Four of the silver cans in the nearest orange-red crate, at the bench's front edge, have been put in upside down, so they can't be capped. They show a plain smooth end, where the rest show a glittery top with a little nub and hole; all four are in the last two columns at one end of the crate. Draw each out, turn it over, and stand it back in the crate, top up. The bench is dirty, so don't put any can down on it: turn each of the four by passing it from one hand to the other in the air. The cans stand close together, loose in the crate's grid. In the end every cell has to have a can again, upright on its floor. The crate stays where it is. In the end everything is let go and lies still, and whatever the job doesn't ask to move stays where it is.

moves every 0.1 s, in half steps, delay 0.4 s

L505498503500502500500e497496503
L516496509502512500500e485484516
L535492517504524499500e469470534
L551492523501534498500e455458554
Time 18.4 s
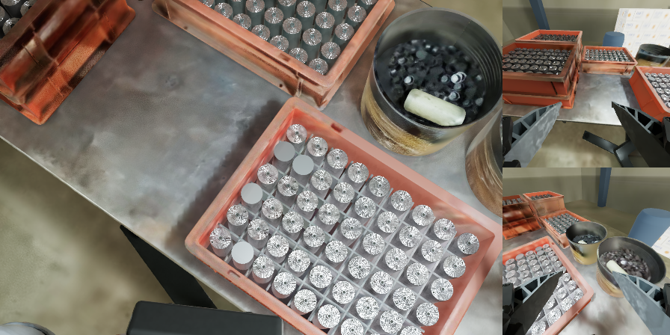C573 R598679288478558579597501526079e575650169 L401678312541557571587499451079e391638190

L570494527503544493500e447452574
L588498527504552489500e444454595
L603506521503556485500e446460611
L619510516505560476500e449474627
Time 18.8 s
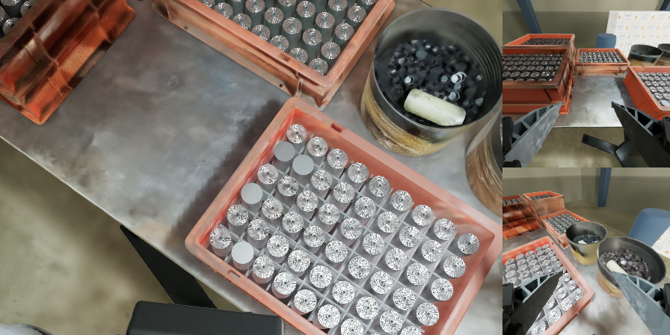C573 R598679288478558579597501526079e575650169 L406676314550555567581499441079e387634195

L627514505505560470500e458494637
L626520493504558464500e469516641
L622520484504554456500e483538637
L614522478503548452500e495560627
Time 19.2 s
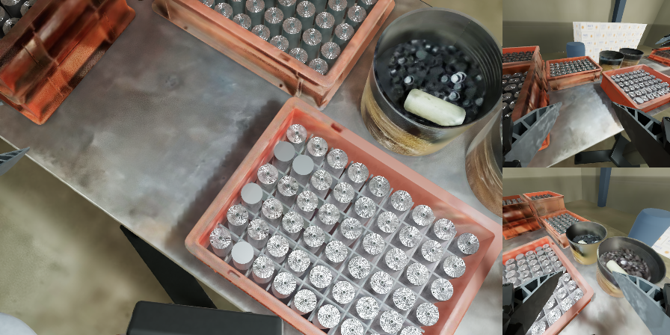C573 R598679288478558579597501526079e575650169 L422675318572548550558497418079e378627211

L602524472505538452500e505576610
L589524469505530450500e515582591
L577524468504522454500e521586571
L561522471503514458500e523586548
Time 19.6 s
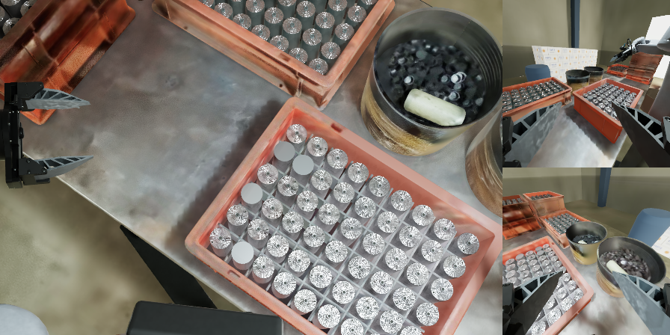C573 R598679288478558579597501526079e575650169 L450676317597519512514493401079e372631241

L546518475500508465500e524574531
L533516482500504473500e521556520
L520510489500502484500e513534511
L509506496e505514503
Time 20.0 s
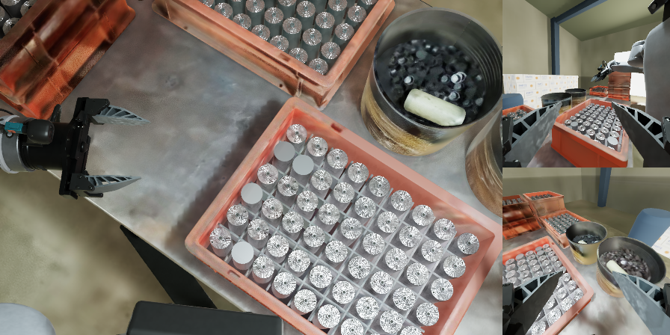C573 R598679288478558579597501526079e575650169 L467680311599485492492498400079e374646258

hold
hold
hold
hold
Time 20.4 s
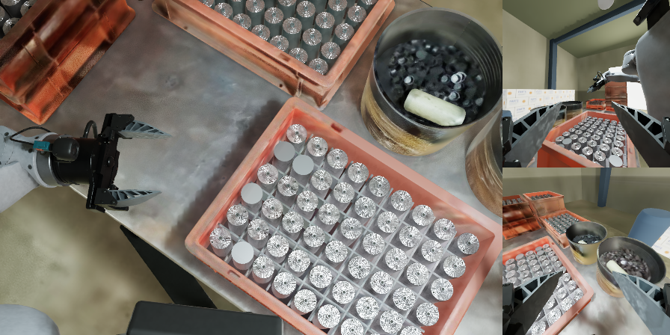C573 R598679288478558579597501526079e575650169 L473682308595469489489500401079e377656262

R499500502e502500501
R492500510500494498500e510500506
R482498521501488496500e522498513
R474498531503482493500e534496521
R466498539502478491500e542496529
R455498545502472489500e552494537
R444498552503466487500e558492548
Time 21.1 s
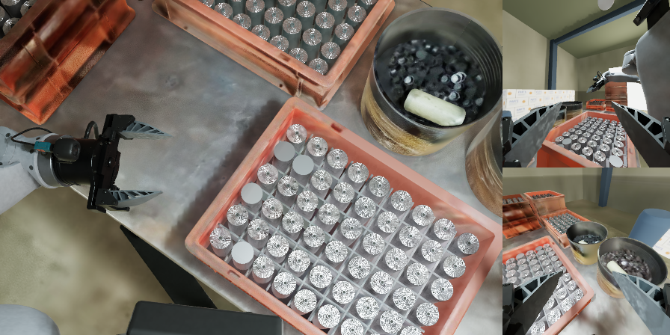C573 R597679289477558578596500528079e577650170 L473682308594469489489500401079e378656262

R435498556503460485500e565490557
R425498557502456483500e567486569
R415498557504454483500e567484577
R406502553504450481500e566480587
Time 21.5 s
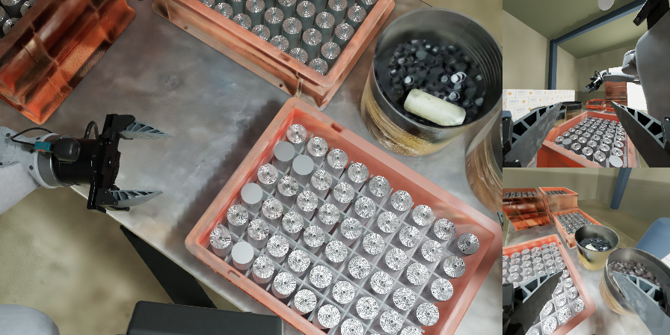C573 R589679297469559574590493543079e585649176 L473682308594469489489500401079e378656262

R396504549506446480500e562476599
R389506542505442478500e556472608
R384510531505440476500e550470616
R378514524505438476500e539466622
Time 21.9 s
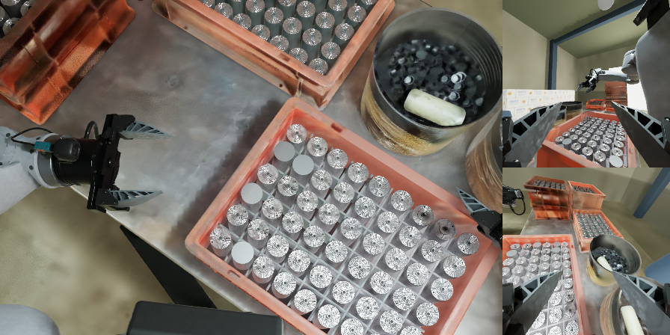C573 R577679306457561566575483565079e596646187 L473682308594469489489500401079e378656262

R378518512507436476500e528462627
R379522501507436476500e516460630
R380528489504434474500e502458633
R384534480504434474500e489456636
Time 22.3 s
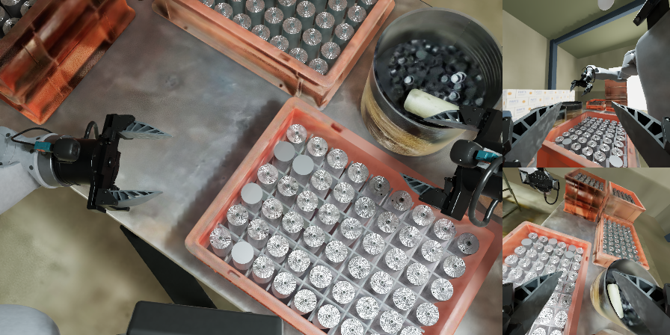C573 R553681315443568546536470588079e608640210 L473682308594469489489500401079e378656262

R393532474506434472500e476452633
R401534463506434472500e464454627
R411538455506434474500e452454620
R423542450506434474500e442456612
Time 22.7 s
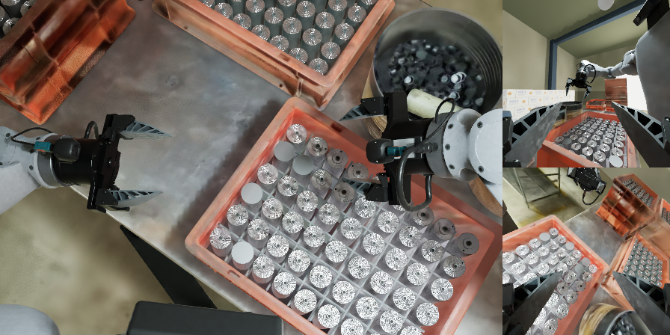C573 R530686314440577522489464593079e610633235 L473682308594469489489500401079e378656262

R435544449504436472500e432458606
R443544448504440474500e424462598
R453544449505442476500e419464585
R463542449505444476500e417468575
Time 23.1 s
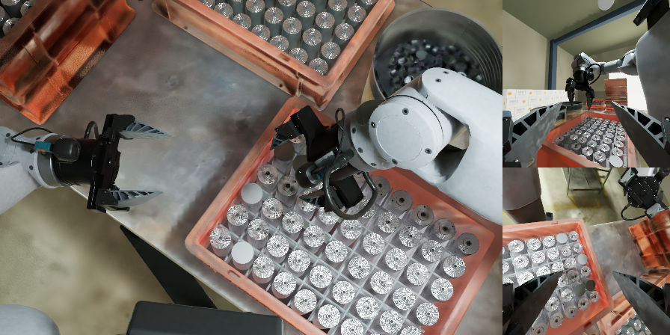C573 R511693307450587501443466575079e603624259 L473682308594469489489500401079e378656262

R473538453505448476500e416472565
R479536456503452477500e419476556
R487534462503456479500e420478545
R490530467504460483500e428482535
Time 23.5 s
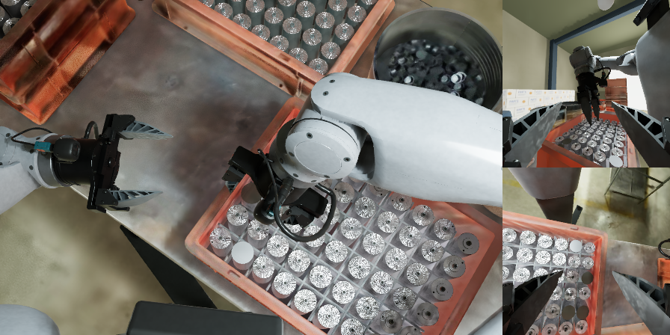C573 R501702297469594487413477543079e589617277 L473682308594469489489500401079e378656262

R496526472503466485500e436486527
R498522476501472485500e443488521
R500518484501478487500e455492517
R500512490502484491500e467494510
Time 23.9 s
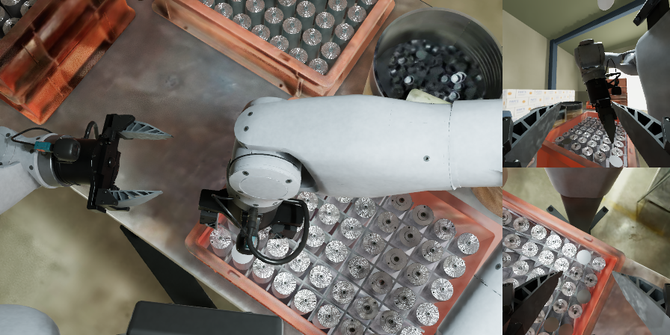C573 R497709288488598482401490512079e574612288 L473682308594469489489500401079e378656262

R501506494501490496500e481496505
Re492496502
hold
hold
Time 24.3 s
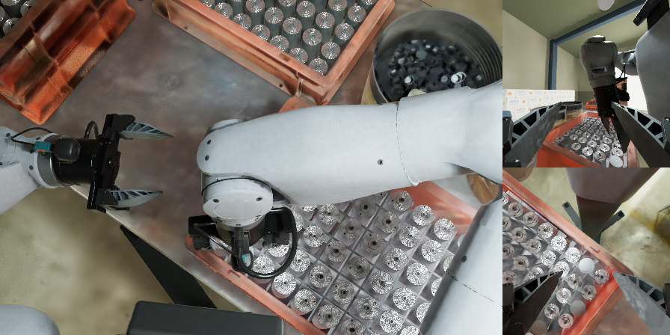C573 R497713284500598482400499494079e564610292 L473682308594469489489500401079e378656262

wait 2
R500500500500500500462 L500500500500500500469
R500500500500500500462 L500500500500500500469
R500500500500500500476 L500500500500500500481
R500500500500500500495
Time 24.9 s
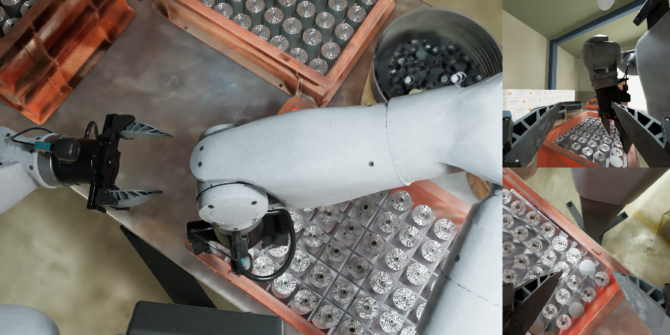C573 R497713283502598482400500491079e562610292 L473682308594469489489500401079e378656262

hold
hold
hold
R500506502
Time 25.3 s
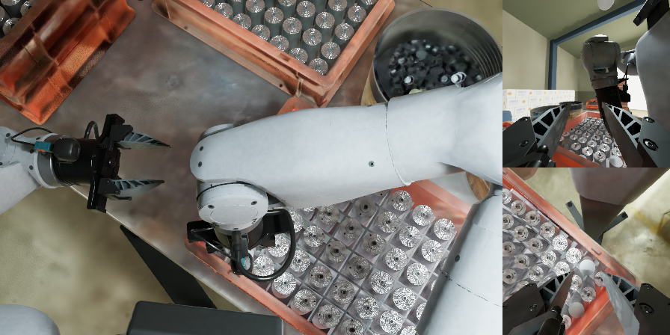C573 R497713283502598482400500491042e562610292 L473682308594469489489500401049e378656262

R501512504
R500518502
R500522500
R500522498
R500522498
R500520498
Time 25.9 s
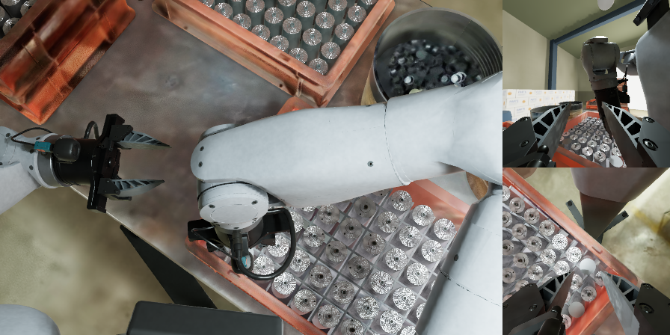C573 R497714284502599483400500491042e562611293 L473682308594469489489500401048e378656262

R500520498
R500518498
R500514498
R500512500
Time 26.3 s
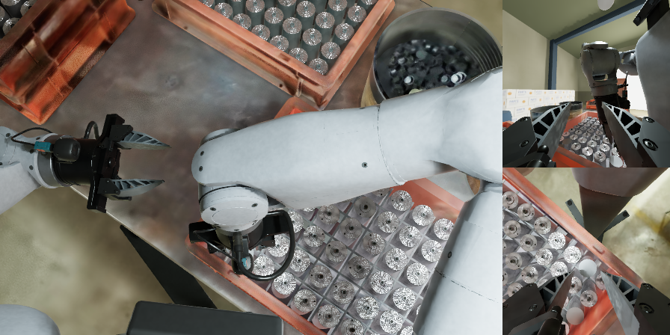C573 R497718284502598483400500490042e561613294 L473682308594469489489500401048e378656262

R500514500
R500514498
R500512498
R500510500
